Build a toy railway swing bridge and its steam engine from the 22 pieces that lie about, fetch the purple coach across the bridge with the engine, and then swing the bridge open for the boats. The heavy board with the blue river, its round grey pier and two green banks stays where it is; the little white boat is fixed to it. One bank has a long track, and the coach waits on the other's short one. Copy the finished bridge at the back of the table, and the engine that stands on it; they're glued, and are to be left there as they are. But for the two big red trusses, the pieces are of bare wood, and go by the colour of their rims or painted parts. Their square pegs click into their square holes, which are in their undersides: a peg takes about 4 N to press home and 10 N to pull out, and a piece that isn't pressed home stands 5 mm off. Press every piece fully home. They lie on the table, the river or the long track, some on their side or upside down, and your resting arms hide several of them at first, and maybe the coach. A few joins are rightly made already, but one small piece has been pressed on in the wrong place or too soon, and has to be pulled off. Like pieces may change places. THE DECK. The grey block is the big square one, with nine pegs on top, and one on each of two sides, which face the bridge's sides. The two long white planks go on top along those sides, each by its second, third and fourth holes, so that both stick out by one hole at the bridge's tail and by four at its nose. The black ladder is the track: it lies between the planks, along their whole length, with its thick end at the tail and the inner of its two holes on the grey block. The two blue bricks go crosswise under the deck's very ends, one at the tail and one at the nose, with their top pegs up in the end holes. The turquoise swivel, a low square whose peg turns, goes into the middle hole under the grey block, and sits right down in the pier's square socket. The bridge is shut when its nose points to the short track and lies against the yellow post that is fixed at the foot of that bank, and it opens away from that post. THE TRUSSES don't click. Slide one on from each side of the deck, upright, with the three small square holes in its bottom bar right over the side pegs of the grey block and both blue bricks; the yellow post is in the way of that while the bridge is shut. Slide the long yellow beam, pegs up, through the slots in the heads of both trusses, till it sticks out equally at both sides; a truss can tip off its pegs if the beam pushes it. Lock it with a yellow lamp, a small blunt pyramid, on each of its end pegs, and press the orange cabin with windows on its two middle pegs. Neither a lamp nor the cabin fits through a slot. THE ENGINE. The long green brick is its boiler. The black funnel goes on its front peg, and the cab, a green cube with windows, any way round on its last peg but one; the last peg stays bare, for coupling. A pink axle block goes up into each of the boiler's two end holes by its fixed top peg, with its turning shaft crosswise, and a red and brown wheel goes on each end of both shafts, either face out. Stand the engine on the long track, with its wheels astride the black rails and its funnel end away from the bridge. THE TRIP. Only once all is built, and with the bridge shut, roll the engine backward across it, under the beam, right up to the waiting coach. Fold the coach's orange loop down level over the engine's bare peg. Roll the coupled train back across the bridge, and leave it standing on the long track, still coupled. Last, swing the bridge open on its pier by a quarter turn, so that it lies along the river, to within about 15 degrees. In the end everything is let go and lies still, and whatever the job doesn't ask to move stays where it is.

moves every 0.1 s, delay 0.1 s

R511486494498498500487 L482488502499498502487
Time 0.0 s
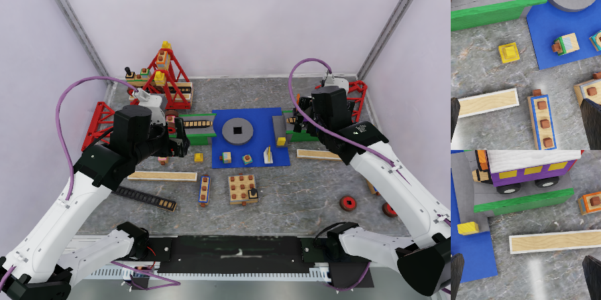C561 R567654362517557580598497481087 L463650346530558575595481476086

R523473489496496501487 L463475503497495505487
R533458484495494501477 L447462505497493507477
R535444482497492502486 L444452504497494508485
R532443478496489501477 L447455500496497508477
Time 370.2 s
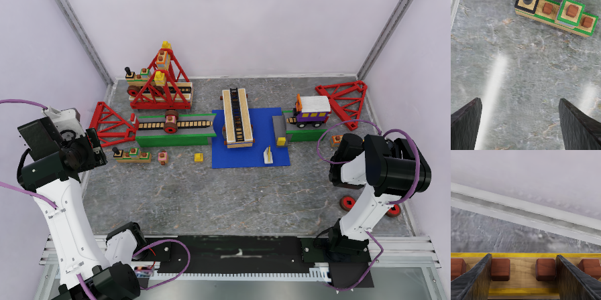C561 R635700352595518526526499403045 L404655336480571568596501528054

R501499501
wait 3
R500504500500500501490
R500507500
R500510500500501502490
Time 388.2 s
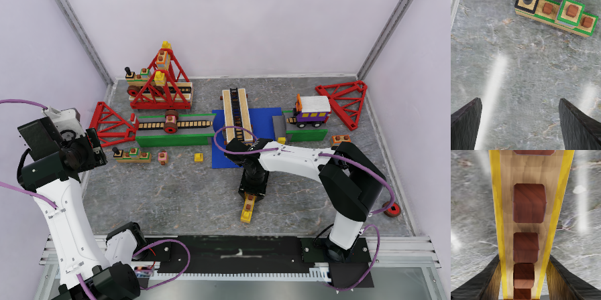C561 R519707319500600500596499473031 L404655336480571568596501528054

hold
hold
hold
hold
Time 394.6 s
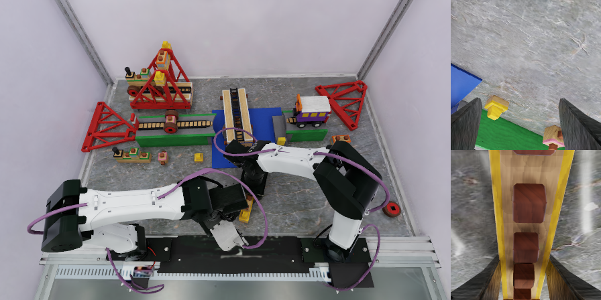C561 R518710320500600500596501472031 L490688309512597519417520448054

R503502498 L526505492502529508500
R502502498 L526505492502530509500
R503502498 L525505492502530509500
R503502498 L526505492503530509500
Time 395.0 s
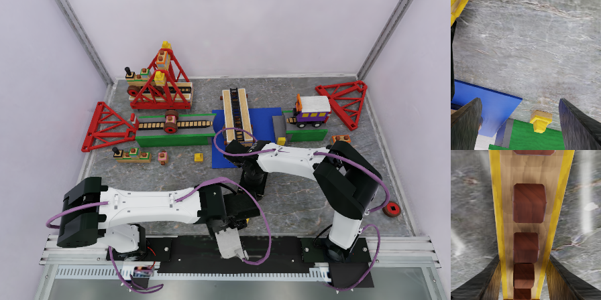C561 R518710320500600500596501472031 L498690307510598517405514472054

R502502498 L525506492503530509500
R502502498 L523505492503528509500
R503502498 L520504494503525508500
R503502498 L516503496503522507500
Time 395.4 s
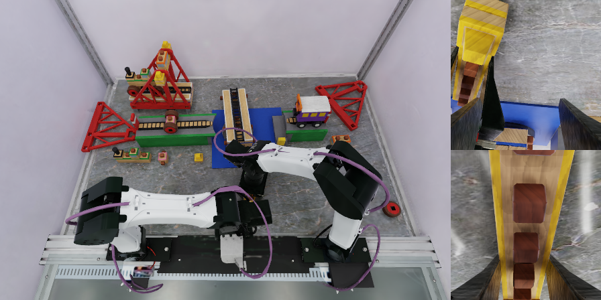C561 R518710320500600500596501472031 L506693304507598516400508498054

R503502498 L508501498502516506500
R503502498 L506500498502513506500
R503502498 L505501498502512505500
R502502498 L506502497502512506500
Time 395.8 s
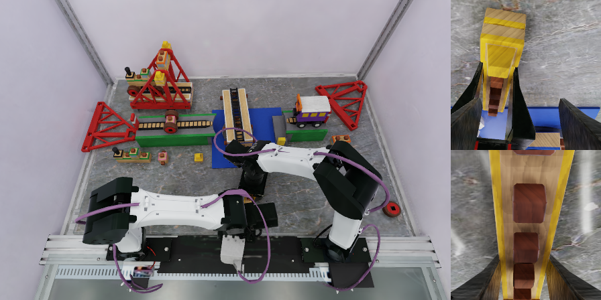C561 R518710320500600500596501472031 L510694303507598516401505513054

R503502498 L505503497502512506500
R503502498 L505502497502512506500
R502502498 L504502498502511506500
R502502498 L502500498502508505500
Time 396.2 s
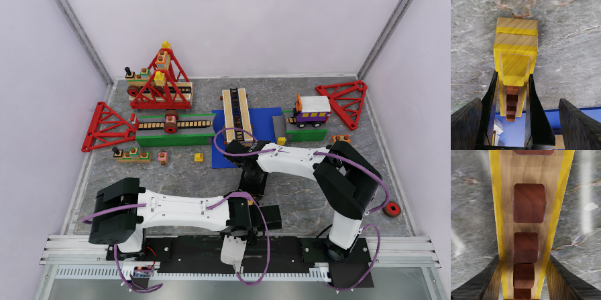C561 R518710320500600500596501472031 L513695302506599516403502522054

R503502498 L500500499502506504500
R503502498 L498499500502504504500
R503502498 L497499501502503504500
R502502498 L496499501502502504500
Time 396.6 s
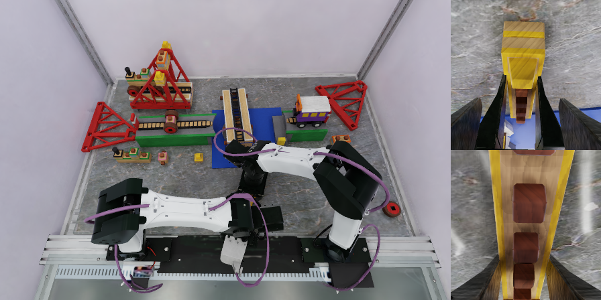C561 R518710320500600500596501472031 L514696302506599516404501526054

R502502498 L496499501501502504500
R503502498 L497499500501502503500
R502502498 L495499500501501503500
R503502498 L494500500
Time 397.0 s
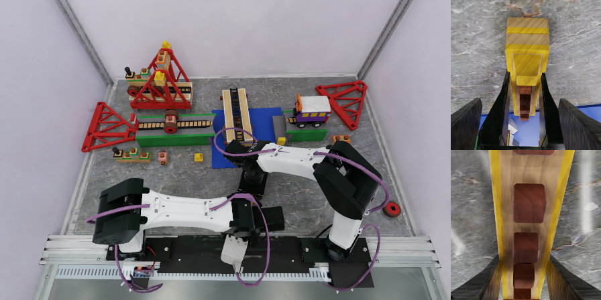C561 R518710320500600500596501472031 L515695302506598517404501528054

R502502498 L495501500
R503502498 L497501500
R503502498
R502502498
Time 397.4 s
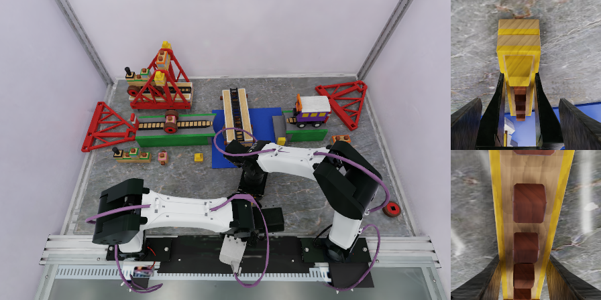C561 R518710320500600500596501472031 L514695302503598518404498528054

R502502498
R503502498
R503502498 L501508501
R503502498 L501515503
R503502498 L501520503
R503502498 L500519503
R503502498 L499518502
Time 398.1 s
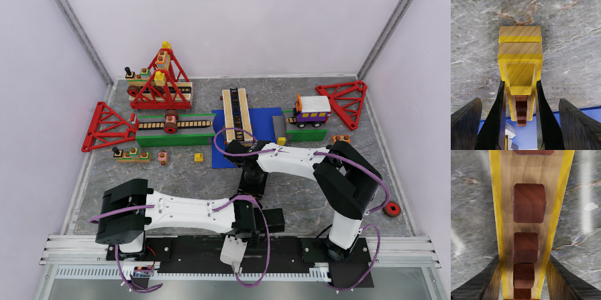C561 R518710320500600500596501472031 L514698302503598518404498528054

R503502498 L499516503
R503502498 L499516503
R503502498 L498516503
R502502498 L498516503
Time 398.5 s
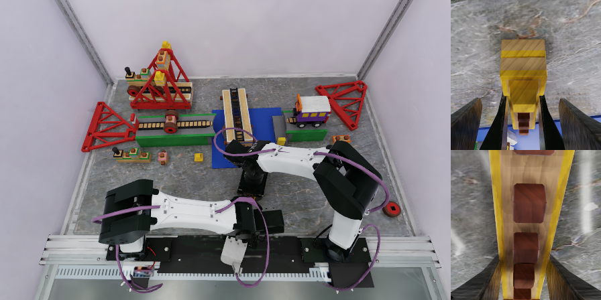C561 R518710320500600500596501472031 L515701302503598518404498529054

R502502498 L498516503
R502502498 L497515504
R503502498 L497512504
R503502498 L496509503
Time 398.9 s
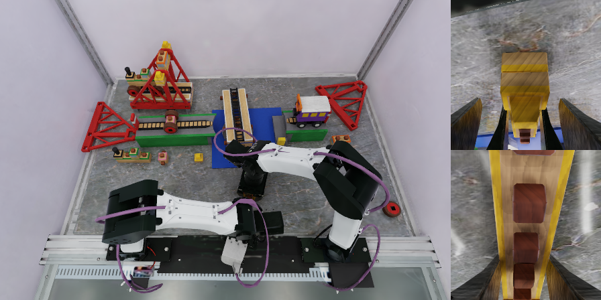C561 R518710320500600500596501472031 L515704302503598518404498529054

R503502498 L496507503
R503502498 L496507503
R502502498 L495507503
R502502498 L496505503
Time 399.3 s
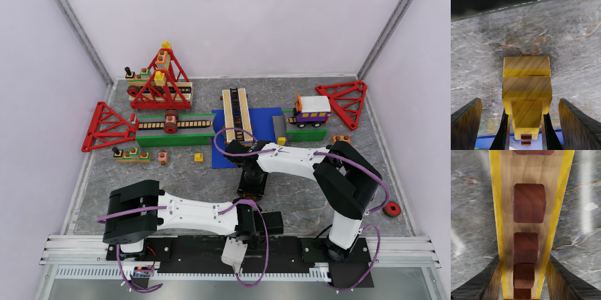C561 R518710320500600500596501472031 L515705302504598518404499529054

R502502498 L498503503
R502502498 L500501502
R502502498
R502502498
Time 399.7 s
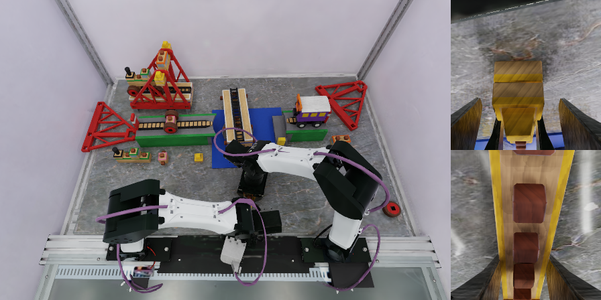C561 R518710320500600500596501472031 L514706303503598518404498528054

R503502498
R502502498
R502502498 L499500500499500500463
R503502498 L499500500499500500463
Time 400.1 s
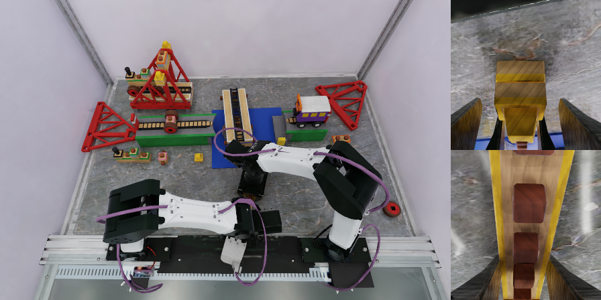C561 R518710320500600500596501472031 L514706303504598518404499528049

R502502498 L499500500499499500473
R503502498 L499499500500500500487
R503502498 L500499500500500500487
R503502498 L500499500500500500487
R503502498
R502502498
R503502498
R502502498
R503502498
R503502498
R503502498
R502502498
R509510496498499496490 L503495501501499498490
R517518493498499492490 L506491503502499496490
R523526491497499489490 L509488504503499495490
R528532489496499486490 L511485505503499494490
R530533489496500485490 L512484505503499493490
R528532490496500486490 L514480507504499492490
R528532490496499486490 L517476508505499490490
R528532490496499486490 L519473509506499489490
R528532490496500486490 L521471510507499488490
R528532490496500486490 L522469511507499488490
R528532490496499486490 L523466512508499487490
R528532490496499486490 L525464513508499486490
R528532490496500486490 L526462513509499485490
R528532490496500486490 L527461514509499485490
R528532490496499486490 L527461514509499485490
R528532490496499486490 L527461514509499485490
R528532490496499486490 L527461514509499485490
R528532490496499486490 L527461514509499485490
R528532490496500486490 L527461513509499485490
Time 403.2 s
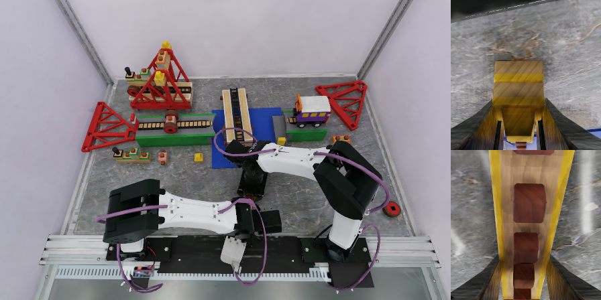C561 R518710320499600500596501472031 L514706303504598518404498528030

R528532490496499486490 L526463513509499485490
R528532490496500486490 L524475512508499487490
R528532490496500486490 L500512501
R528532490496500486490 L485536495497501512490
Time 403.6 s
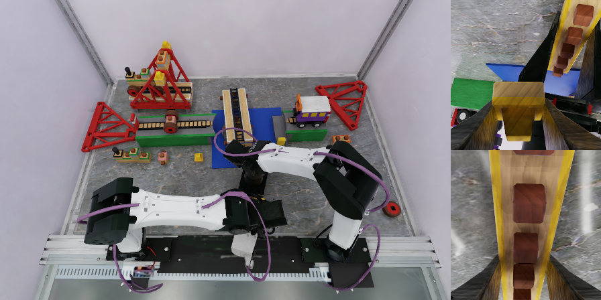C561 R518710320499600501596501472031 L525687308527592529406519528030

R528532490496500486490 L483536493495501513490
R528532490496500486490 L485528493495501510490
R528532490496500486490 L490515494496501506490
R528532490496500486490 L494506495497501503490
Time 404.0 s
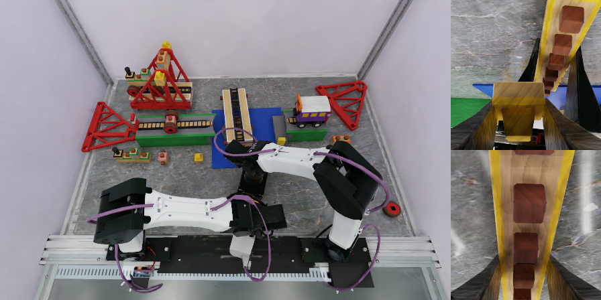C561 R518710320499600501596501472031 L522695308518594529404510528030

R528532490496500486490 L497502495497500502490
R528532490496500486490 L498501497
R528532490496500486490 L499500498
R528532490496500486490
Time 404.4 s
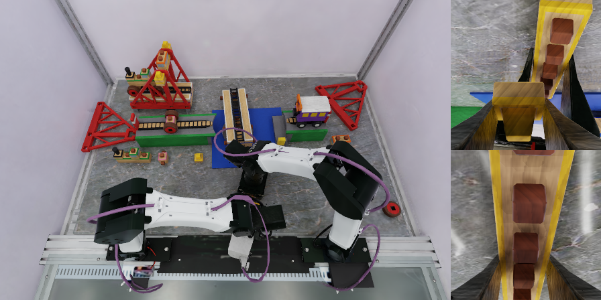C561 R518710320499600501596501472031 L521696307517595526404509528030

R528532490496500486490
R528532490496500486490 L502498500
R528532490496500486490 L503498501
R528532490496500486490 L503498501
R528532490496500486490 L503498501
R528532490496500486490 L503498501
R528532490496500486490 L503498501
R528532490496500486490 L502498500
R528532490496500486490 L502498500
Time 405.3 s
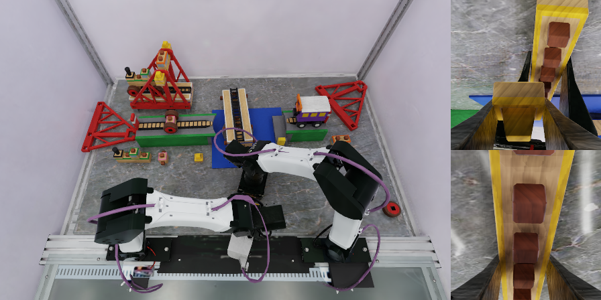C561 R518710320499600501596501472031 L521696307516595526404508528031

R528532490496500486490
R523526492497500488490 L495500497499500502490
R518520494498500491490 L490501494497501505490
R518520494498500491490 L490501494497501505490
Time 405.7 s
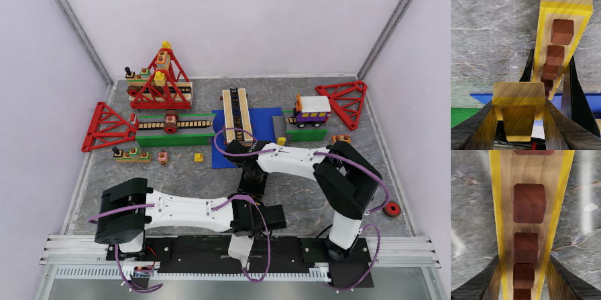C561 R518710320499600501596501472031 L521696307516595526404509528031

R514516496498500493490 L489501493496501506490
R512513496498500494490 L489501492496501506490
R510510497499500495490 L489501492496501506490
R510510497499500496490 L491502493497501505490
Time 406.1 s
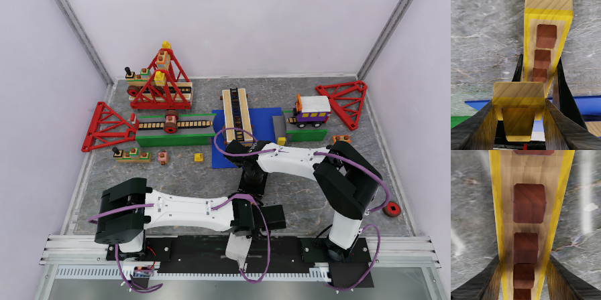C561 R518710320499600501596501472031 L519696306512597523404505528031

R508508498499500497490 L491502493497501505490
R506506499 L492502493497501504490
R504503500499501498490 L492502492497501504490
R502501501500501499490 L492503492497501505490
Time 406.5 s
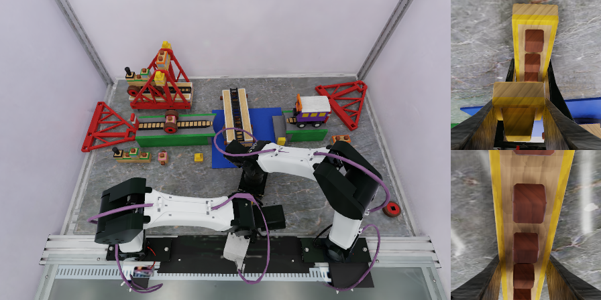C561 R518710320499600501596501472031 L517696305508597521404502528031

R500499502500501500490 L492502492497501505490
R500499502 L493502492497501504490
R500499502 L494502493498501503490
R500499502 L495502494498501502490
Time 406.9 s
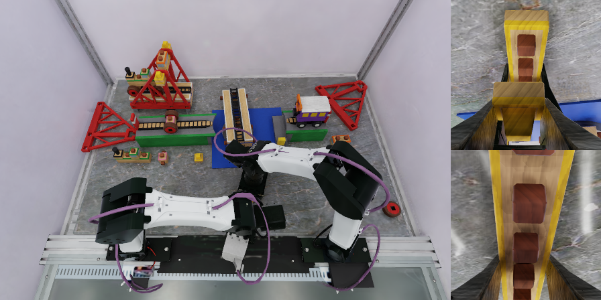C561 R518710320499600501596501472031 L515696304505598520404500528031

R500499502 L496502494
R500499502 L497502495
R500499502 L497502494
R500499502 L497502496
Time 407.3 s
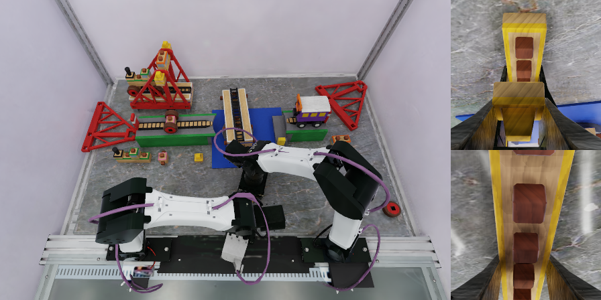C561 R518710320499600501596501472031 L515696304505598519404499528031

R500499502 L497501497
R500499502 L497501498
R500499502 L498501498
R500499502 L498501498
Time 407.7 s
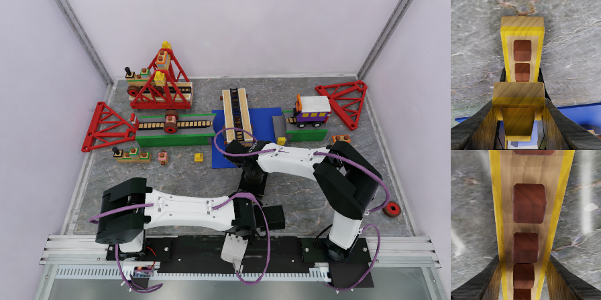C561 R518710320499600501596501472031 L515696303504598518404499528031

R500499502 L498501499
R500499502 L498501499
R500499502 L498501500
R500499502 L498501500
R500499502
R500499502
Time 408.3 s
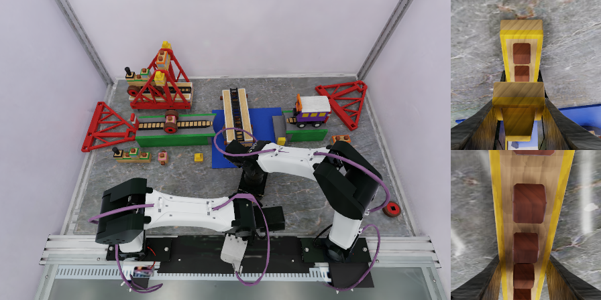C561 R518710320499600501596501472031 L514697303504598518404498528031

R500499502
R500499502
R500499502
R500499502
R500499502
R500499502
R500499502
R500499502
R500499502
R500499502 L493497504500492498490
R500499502 L487495508499484495490
R500499502 L481492512499478493490
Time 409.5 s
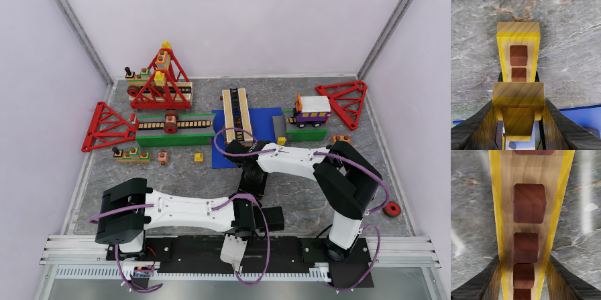C561 R518710320499600501596501472031 L513697303503598518403498526031

R500499502 L480490514498474491490
R500499502 L480489517498471490490
R500499502 L480491517498470490490
R500499502 L480492515498470491490
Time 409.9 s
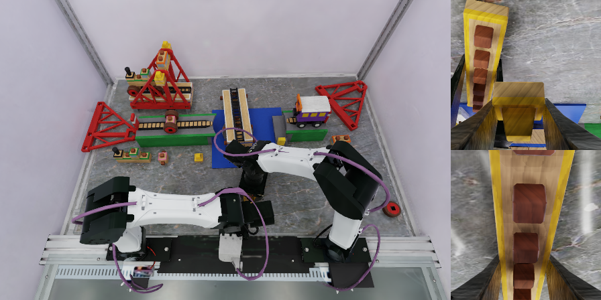C561 R518710320499600501596501472031 L506694306505598518400505504031

R500499502 L480492514498470491490
R500499502 L480492514498470490490
R500499502 L479492515498470490490
R500499502 L478492515498470490490
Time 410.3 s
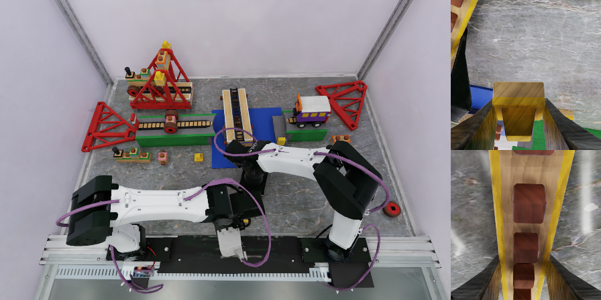C561 R518710320499600501596501472031 L499691309508598519404512476031

R500499502 L480492515498470490490
R500499502 L480492514498470490490
R500499502 L479493514498470490490
R500499502 L479493514498470490490
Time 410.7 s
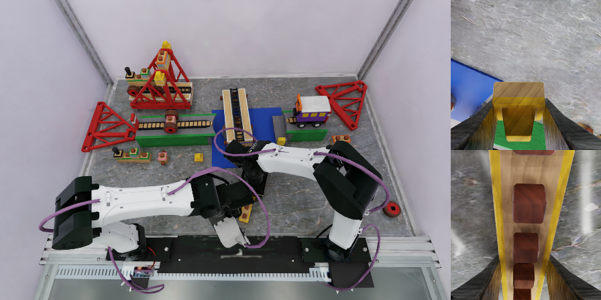C561 R518710320499600501596501472031 L492688314511597521415521451031

R500499502 L478493514498471490490
R500499502 L478493514498471490490
R500499502 L478493513498471490490
R500499502 L478493513498471490490
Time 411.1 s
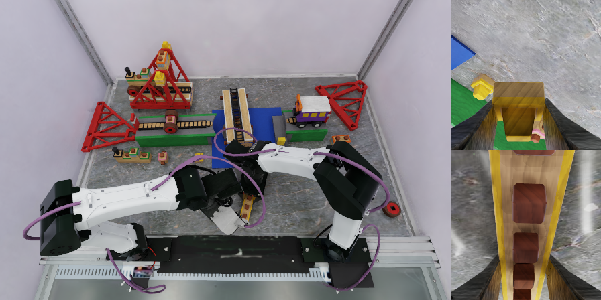C561 R518710320499600501596501472031 L485685318515596524435528430031

R500499502 L478493513498471491490
R500499502 L478493513498471491490
R500499502 L477494513498471491490
R500499502 L477494513499472490490
